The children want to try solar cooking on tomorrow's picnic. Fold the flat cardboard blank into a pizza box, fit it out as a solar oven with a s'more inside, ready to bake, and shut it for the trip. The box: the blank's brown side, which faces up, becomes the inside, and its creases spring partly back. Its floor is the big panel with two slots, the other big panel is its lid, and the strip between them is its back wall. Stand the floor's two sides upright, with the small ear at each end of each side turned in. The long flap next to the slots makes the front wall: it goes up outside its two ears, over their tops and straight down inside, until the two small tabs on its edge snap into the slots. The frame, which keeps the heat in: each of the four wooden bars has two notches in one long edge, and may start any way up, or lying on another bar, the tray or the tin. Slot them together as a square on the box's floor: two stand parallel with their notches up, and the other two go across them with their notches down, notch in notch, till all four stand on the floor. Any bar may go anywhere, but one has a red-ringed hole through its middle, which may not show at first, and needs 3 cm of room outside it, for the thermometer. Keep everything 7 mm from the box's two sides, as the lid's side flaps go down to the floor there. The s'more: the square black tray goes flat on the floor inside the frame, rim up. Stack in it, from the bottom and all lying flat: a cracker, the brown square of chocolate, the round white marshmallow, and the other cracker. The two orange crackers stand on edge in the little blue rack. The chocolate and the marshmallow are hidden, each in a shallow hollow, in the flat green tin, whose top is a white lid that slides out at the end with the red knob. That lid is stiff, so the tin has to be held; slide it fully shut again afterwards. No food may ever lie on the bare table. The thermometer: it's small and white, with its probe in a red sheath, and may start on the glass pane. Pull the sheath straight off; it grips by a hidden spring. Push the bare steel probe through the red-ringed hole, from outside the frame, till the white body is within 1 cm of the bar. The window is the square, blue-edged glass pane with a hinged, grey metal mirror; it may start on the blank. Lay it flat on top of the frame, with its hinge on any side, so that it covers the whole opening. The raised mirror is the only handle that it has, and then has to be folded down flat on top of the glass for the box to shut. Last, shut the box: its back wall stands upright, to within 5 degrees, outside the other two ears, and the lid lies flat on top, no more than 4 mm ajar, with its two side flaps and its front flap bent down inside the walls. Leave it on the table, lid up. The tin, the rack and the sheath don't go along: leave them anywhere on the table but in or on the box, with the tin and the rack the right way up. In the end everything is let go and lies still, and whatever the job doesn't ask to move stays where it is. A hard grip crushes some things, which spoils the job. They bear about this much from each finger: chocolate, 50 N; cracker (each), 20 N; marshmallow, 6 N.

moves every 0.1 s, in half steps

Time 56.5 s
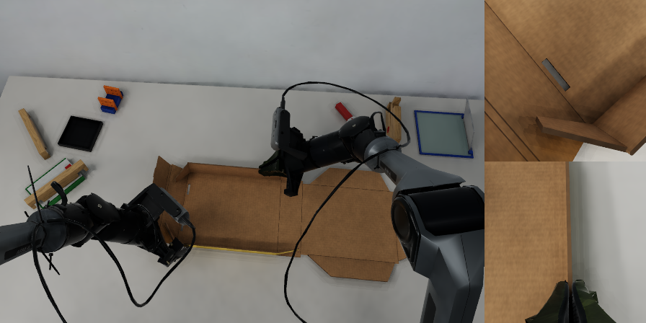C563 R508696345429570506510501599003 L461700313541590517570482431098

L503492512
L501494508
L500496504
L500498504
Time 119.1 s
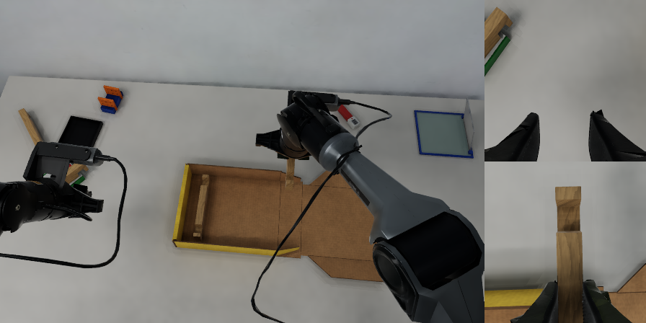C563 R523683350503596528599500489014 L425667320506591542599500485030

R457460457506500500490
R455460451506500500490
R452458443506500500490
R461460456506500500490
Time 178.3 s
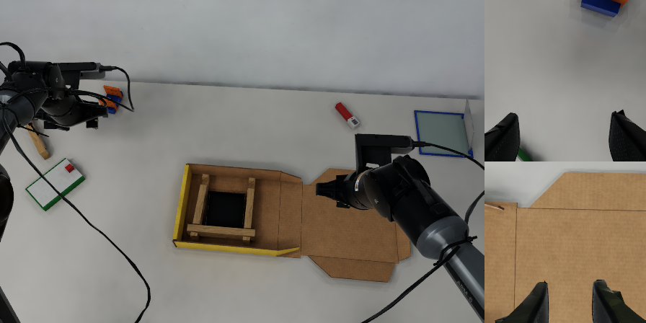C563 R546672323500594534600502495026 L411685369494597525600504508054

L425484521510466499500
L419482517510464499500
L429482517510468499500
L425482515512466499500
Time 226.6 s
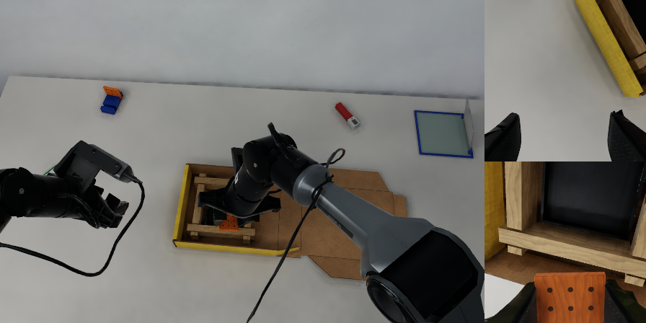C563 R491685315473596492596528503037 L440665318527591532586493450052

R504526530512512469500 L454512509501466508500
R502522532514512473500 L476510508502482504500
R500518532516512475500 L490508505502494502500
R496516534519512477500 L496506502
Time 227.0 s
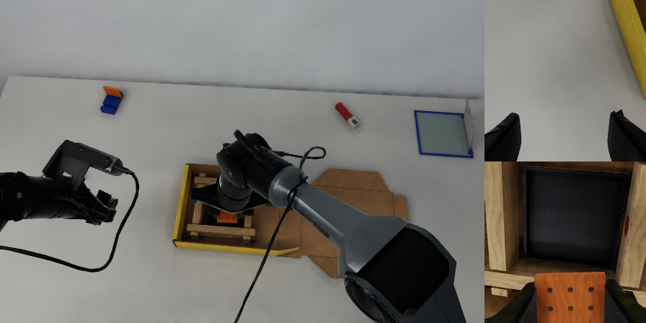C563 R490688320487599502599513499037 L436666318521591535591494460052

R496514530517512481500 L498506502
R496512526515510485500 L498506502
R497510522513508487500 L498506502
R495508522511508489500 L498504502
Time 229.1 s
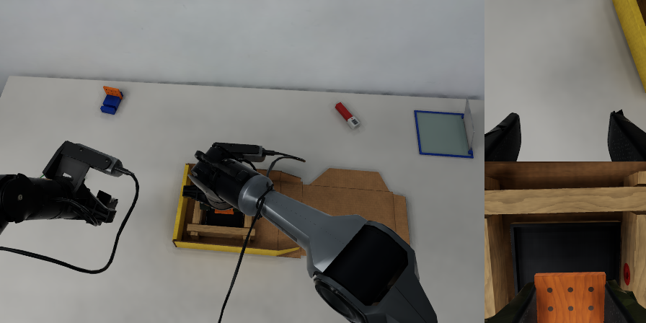C563 R489695326502599516600500491037 L435666319521591536591495460052

R498540502
R498532502502502502500
R498528504
R498524502
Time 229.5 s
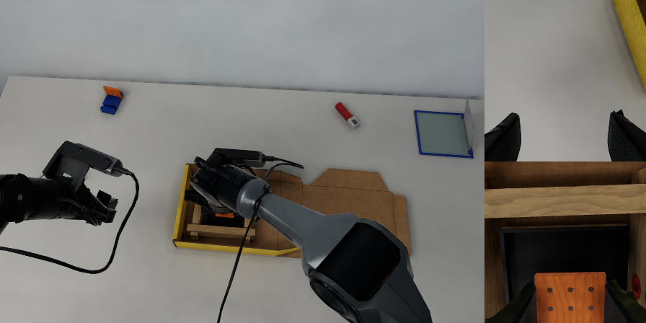C563 R489699326502599517600500490037 L435666319521591536591495460052

R498520502
R498518500
R498520500
R498522500
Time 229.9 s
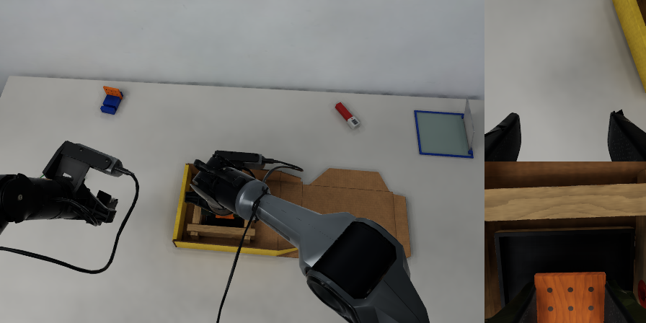C563 R489701326502599517599500490037 L435666319521591536591495460052

R498516500
R498510500
R498506500
R498506500
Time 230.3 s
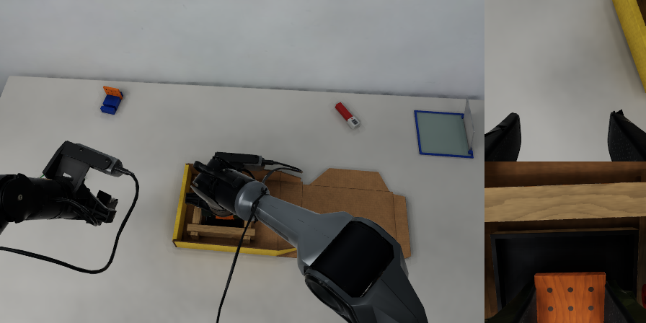C563 R489703326502599517599500490037 L435666319521591536591495460052

R498504500
hold
hold
hold
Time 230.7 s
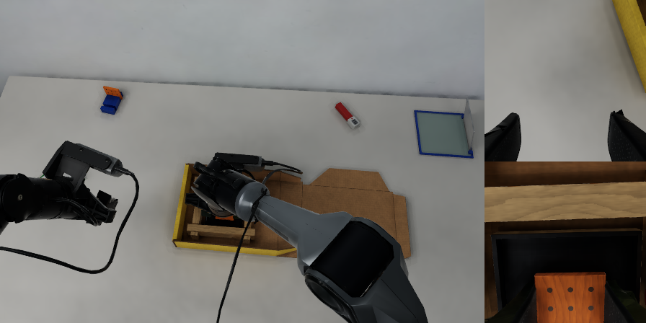C563 R489703326501599517600500490037 L435666319521591536591495460052

hold
hold
R500500500500500500514 L494502506496484496500
R500500500500500500511 L487504513491470491500
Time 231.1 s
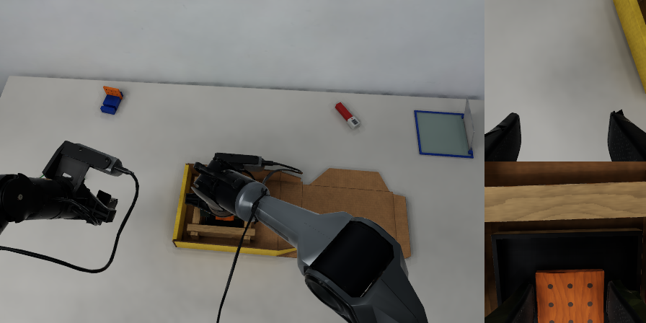C563 R489704326501599517600500490045 L435667319520591535593494463052

R500476500500500500505 L481506517487458487500
R502450498 L479502521487454487500
R502422498 L481498521489458487506
R500400500 L483498517491462489506
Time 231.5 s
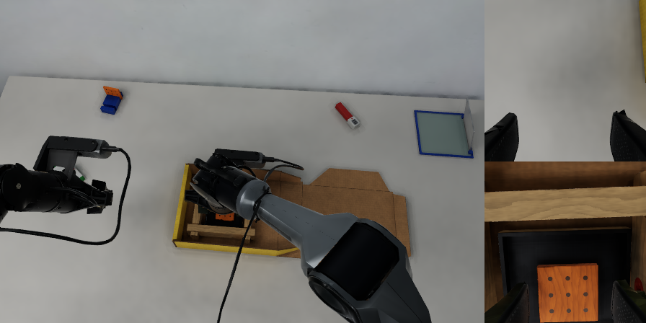C563 R489700327502598517599500490048 L431668321518592534598487484055

R500398498 L485500513491466491500
R500430496 L485500515489462489500
R500460494 L481500517487458487500
R500480494 L479500517487454487500
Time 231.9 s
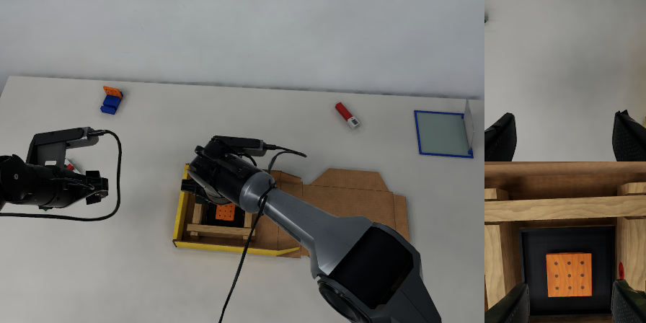C563 R489689327502598518599500490048 L428670324516593532598480508058

R500484494 L477502518487454487500
R498484496 L477502518487454487506
R498484496 L477504516487454487506
R498486496 L477504516489452487500
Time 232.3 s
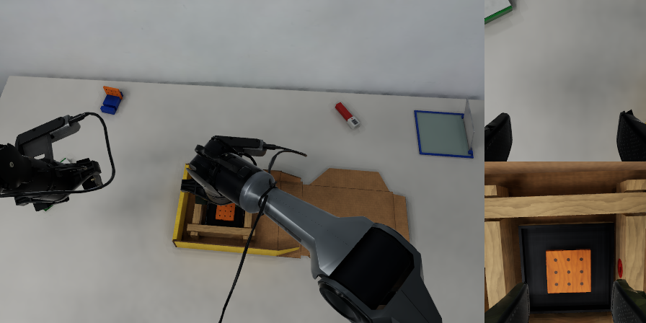C563 R489688327502598517599500490048 L423671326514594530591475534063

R498490498 L477504516489452487500
R500494500 L475502516489452487500
L475502516489452487500
L475504516487452487506
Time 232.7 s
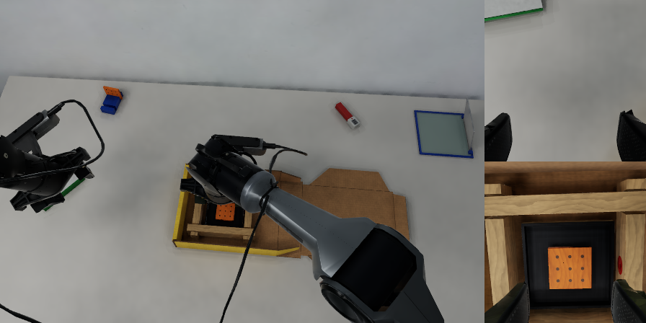C563 R489687327501598517600501490048 L419673328513595528576473558065

L475504514487452487506
L475504514489452487500
L475504512489452487500
L475504512489452487500
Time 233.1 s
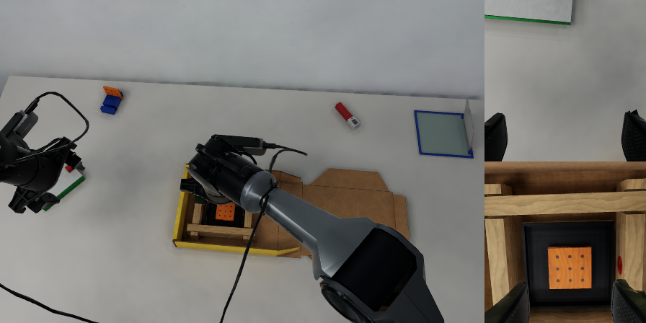C563 R489687327501598517600501490048 L414675329511596525556473578069

L475504512489452487500
L475506512489452487506
L475506512489452487506
L475506512489452487500
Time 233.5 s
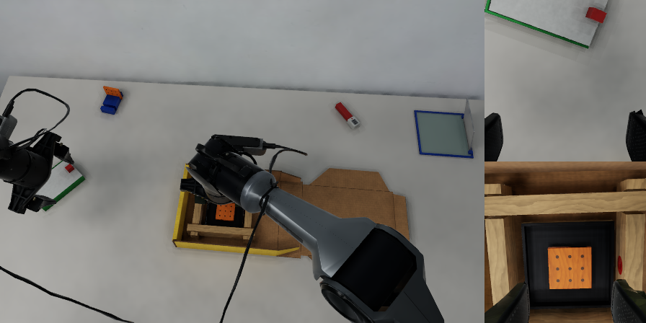C563 R489687327501598517600501490048 L409677330511597523532475591074

L475506510489452487500
L475506510489450489500
L474506508489450489500
L474506508489450489505
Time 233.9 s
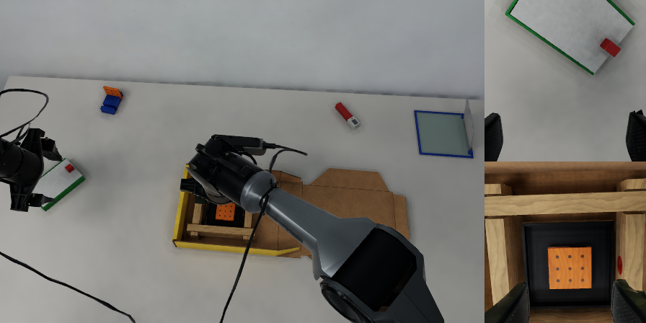C563 R489687327501598517600501490048 L405678331510597521505479598075

L472508506489452489505
L470508506489452489505
L470508506489452489500
L472508506489452489500
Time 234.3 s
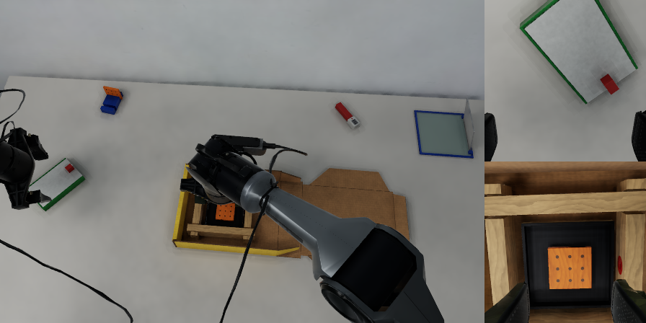C563 R489687327501598517600501490048 L400681332510598519478484596081

L472508504489452489500
L472508504489452489500
L472508504487450489500
L476508504489454489506
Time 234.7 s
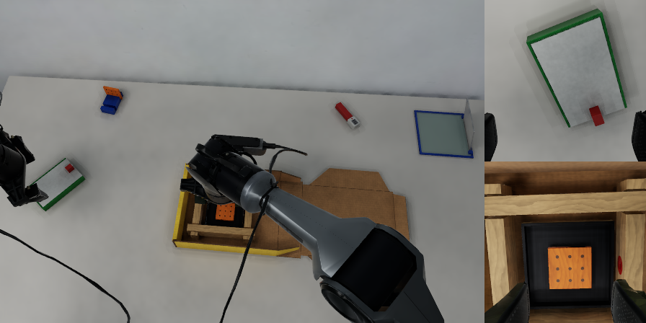C563 R489687327501598517600501490048 L395683332510598516452491587082

L478508501489460491506
L482506499491466493500
L490502501494478494500
L492500501496480494500
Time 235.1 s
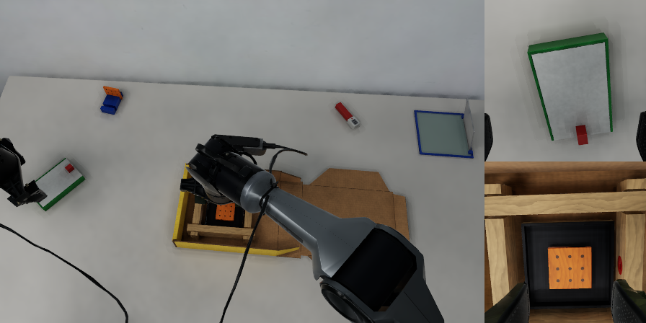C563 R489687327501598517600501490048 L393685332511598514438495578086

L490500501494478494500
L486502501494474494500
L488502501494474494500
L492500499496484496500
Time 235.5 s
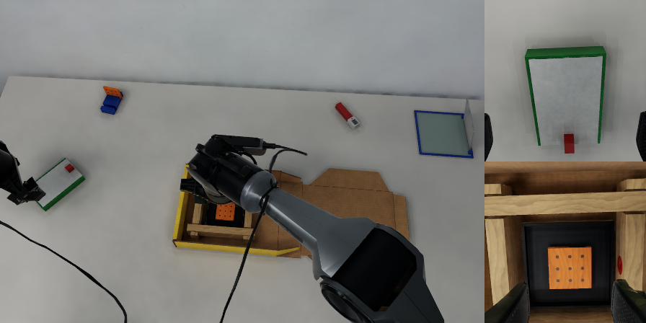C563 R489687327501598517600501490048 L391685332511598513429498570086

L498498498496492496500
hold
hold
L502496500
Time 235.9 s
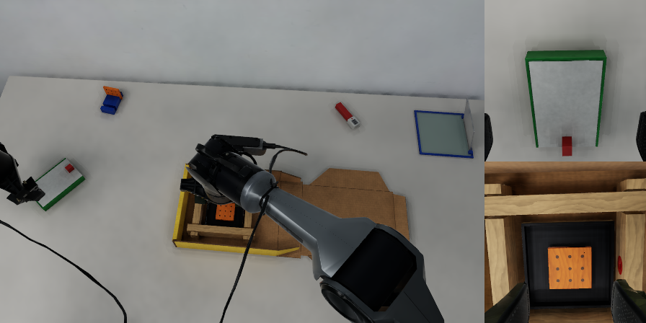C563 R489687327501598517600501490048 L390686332511599513428499569086

L502496500
hold
hold
hold
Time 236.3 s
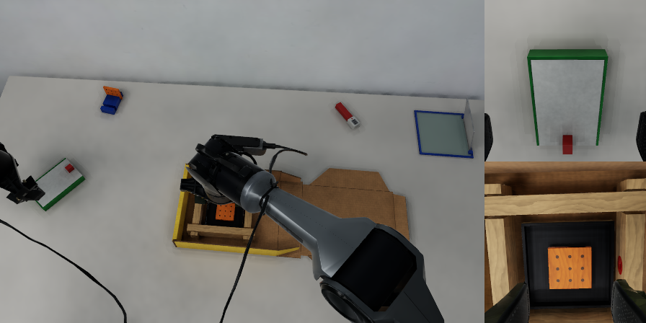C563 R489687327501598517600501490048 L391685332512599512427500569086

hold
hold
L500530504
L500554506
L503566508502498502500
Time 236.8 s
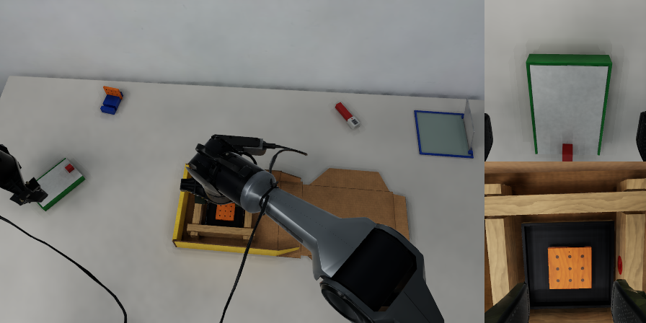C563 R489687327501598517600501490048 L391688332513599511426502568086

L502556506
L502548504
L506540504
L506538502
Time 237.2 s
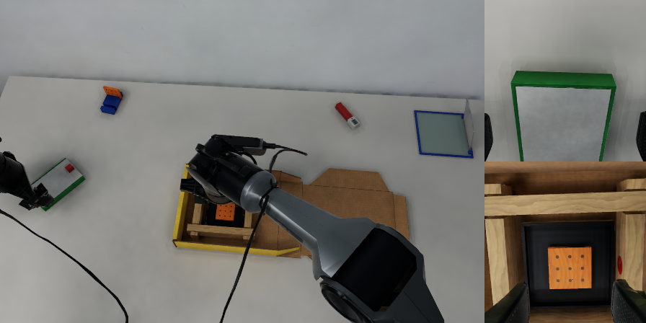C563 R489687327501598517600501490048 L390697333512599512425501566086

L506532502
L506528500
L506524500
L508524499
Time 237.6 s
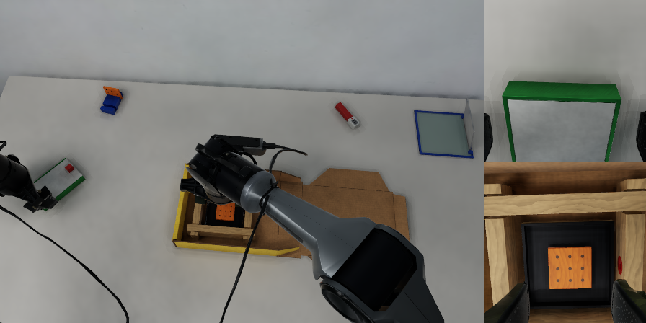C563 R489687327501598517600501490048 L390700333512599512425501566086

L508524499
L508522497
L506516498
L506512498
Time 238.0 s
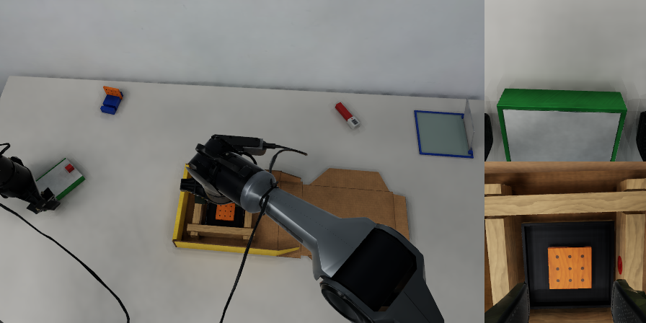C563 R489687327501598517600501490048 L391703334512599512425501566086

L506508498
L506506498
L506506498500504500470
L506506498500504500470
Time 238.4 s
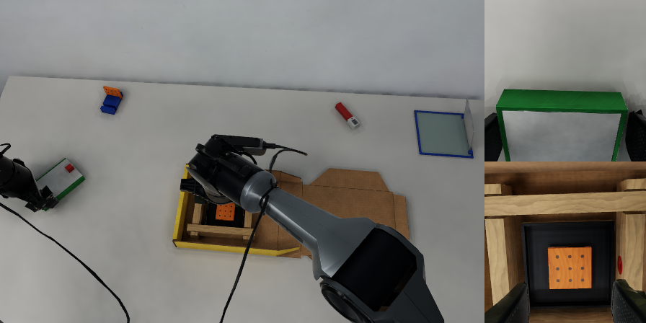C563 R489687327501598517600501490048 L391703334512599512425501566070

L506506498500504500483
L504504498500502500491
L504504498500502500491
L504504498500502500491
L504504498
L504504496
L504504498
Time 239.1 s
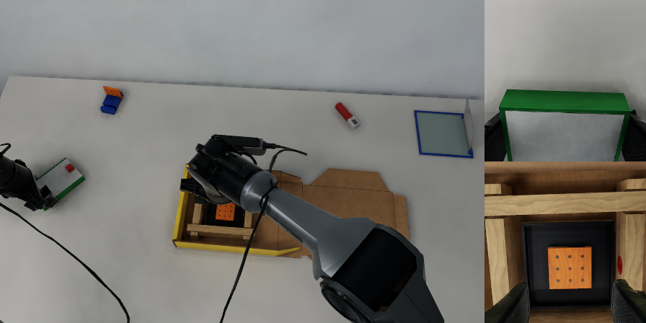C563 R489687327501598517600501490048 L391703334512598512426501567067

L504504498
L504504498
L504506496
L504504498
L502504498
R491500487498484502500 L502504498
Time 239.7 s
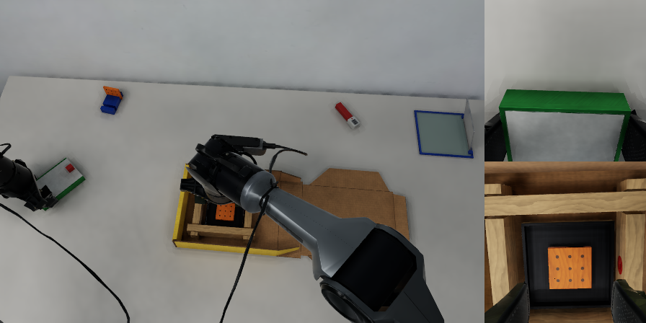C563 R489687326501598517600501491048 L391703334512598513426500567067

R480500471496470506500 L504504498
R475502460495458508500 L502504498
R469506454495454508500 L502504498
R467506454497452510500 L504490498
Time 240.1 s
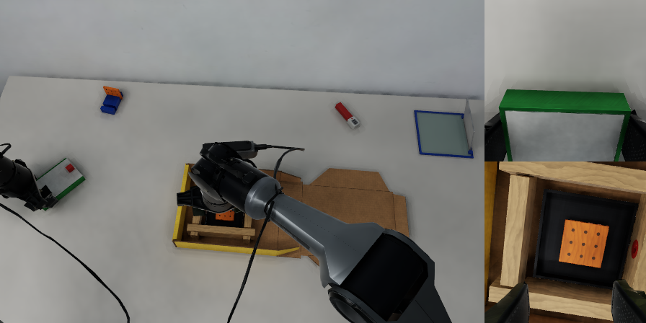C563 R486686321494599513599504511048 L391703334512598513426500567067

R469504456499452510500 L504474498
R471502456501454512500 L512448495498502500490
R471502458503454512500 L518422497500504500490
R478502469503466508500 L514424499
